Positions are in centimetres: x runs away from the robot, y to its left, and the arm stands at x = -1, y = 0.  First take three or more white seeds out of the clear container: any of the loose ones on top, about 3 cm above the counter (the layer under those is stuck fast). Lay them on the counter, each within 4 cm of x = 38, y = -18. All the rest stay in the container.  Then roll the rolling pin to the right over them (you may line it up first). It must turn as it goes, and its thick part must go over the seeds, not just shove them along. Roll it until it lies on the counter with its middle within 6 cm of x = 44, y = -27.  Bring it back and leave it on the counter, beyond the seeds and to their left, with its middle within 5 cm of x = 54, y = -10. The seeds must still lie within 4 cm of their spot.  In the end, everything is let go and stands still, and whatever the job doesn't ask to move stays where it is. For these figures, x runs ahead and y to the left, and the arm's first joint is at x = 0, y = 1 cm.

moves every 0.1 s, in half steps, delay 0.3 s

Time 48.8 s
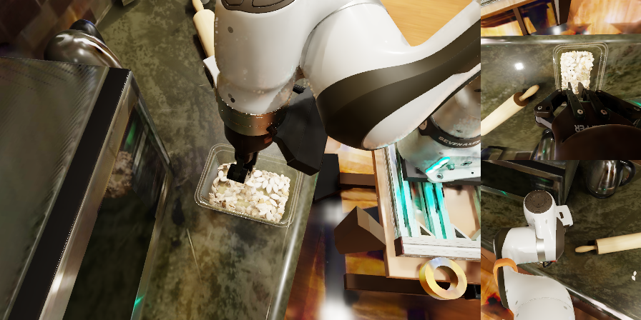C563 R502633313498600500466499406022e607513342

R504516490500508498500
R505504493500506498500
R505500493500506498500
R505500493500506498500
R505500493500506498500
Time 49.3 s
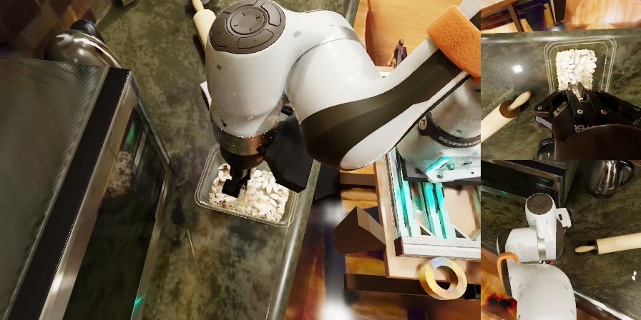C563 R501641311499600498465498407022e599514341

R505500493500506498500
R505500493500506498500
R505500493
R505498497
hold
R501498504
R501498504
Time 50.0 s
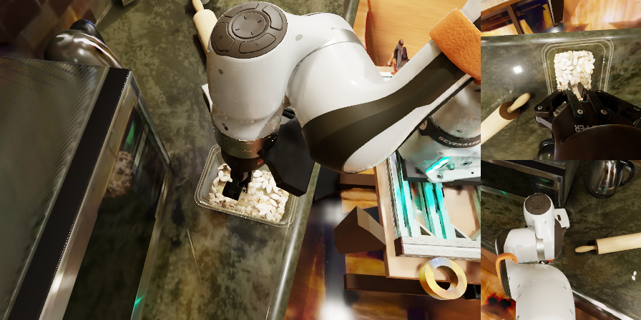C563 R501642310499600498463498407022e599514341

R501498504
hold
hold
hold
hold
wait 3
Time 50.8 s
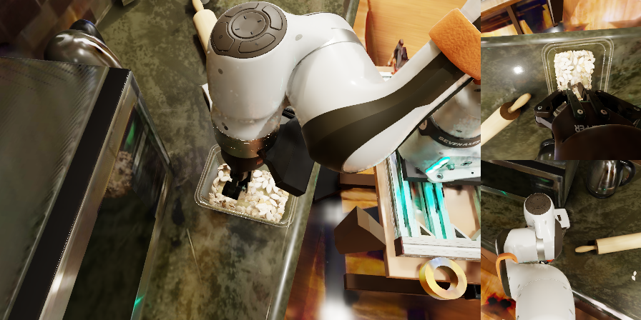C563 R501642310499600498462498407022e599514341

hold
hold
hold
hold
hold
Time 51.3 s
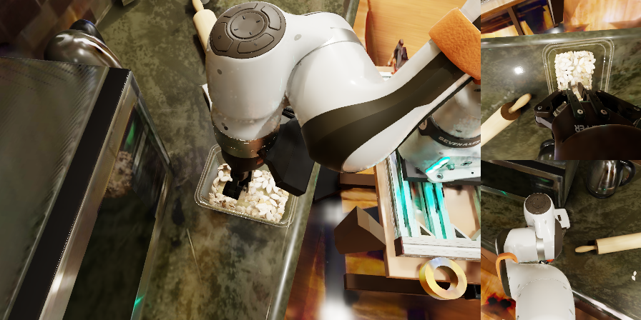C563 R502642310500600499462499407022e599514341

hold
R504504501
R508506503
R508510503
R508514503
R508518503
R506520503
R504518503
R500516502
R498514502
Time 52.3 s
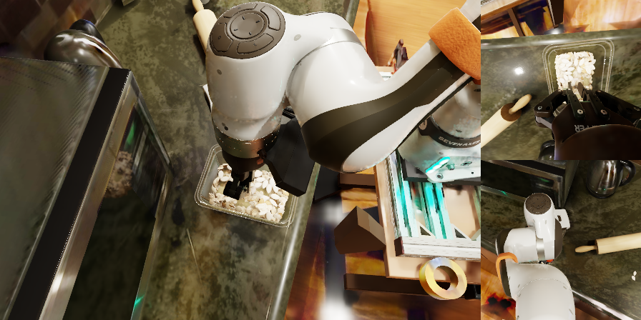C563 R502642310500600499462499408022e599514341

R498512502
R498512502
R498510500
R498510500
R498510500
R498510502
R498510502
R498510502
R496510499
R496510499
R498508500
R498506500
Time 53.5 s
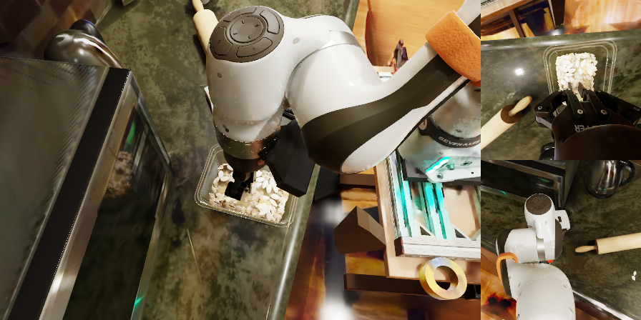C563 R503643311501600499462499408022e599514341

R500506502
R500506502
R500506502
R500506502
R500506502
R500506502
R500506502
R502506502
R502506502
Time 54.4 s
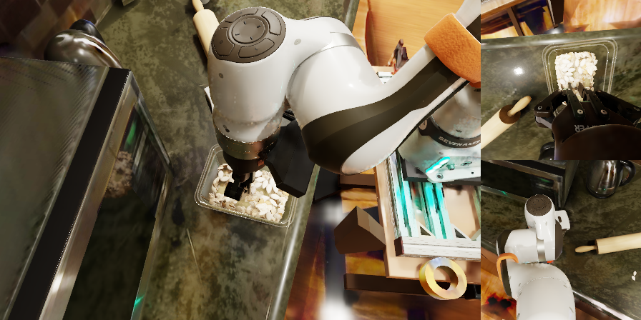C563 R502643311500600498462499408022e599515341

R502504502502500500477
R502504502502500500477
R504504503502500500480
R504502501502500500490
R504496501502500500490
